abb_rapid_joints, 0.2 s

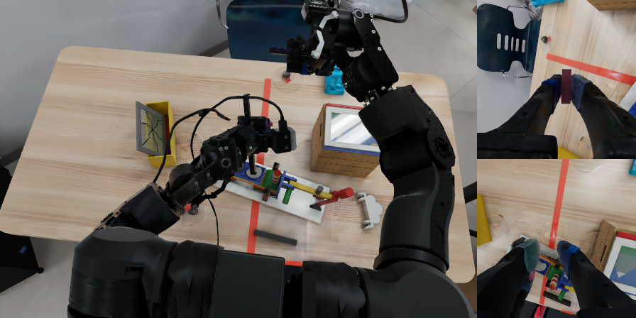R joints 79 14 -61 50 72 -23 -76, 453 -38 282, 31 27 -91, 18 -96 -22, 17. L joints -23 -21 43 103 12 -30 47, 357 9 203, 70 -37 -61, -70 -19 -69, 8. Camera -6 22 863, 38 5 -92, 13 -99 0
T_ROB_R: MoveAbsJ [78.7,13.9,-61.1,49.6,71.8,-22.6,-75.9], vmax, fine, tool0;
T_ROB_R: g_MoveTo 17.1;
T_ROB_L: MoveAbsJ [-22.9,-20.5,43.2,103.5,12.5,-30.1,47.1], vmax, fine, tool0;
T_ROB_L: g_MoveTo 7.5;

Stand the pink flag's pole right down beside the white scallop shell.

T_ROB_R: g_MoveTo 17.8;
T_ROB_L: MoveAbsJ [-22.1,-20.3,37.5,105.1,1.0,-34.3,53.9], vmax, fine, tool0;
T_ROB_L: g_MoveTo 0.0;
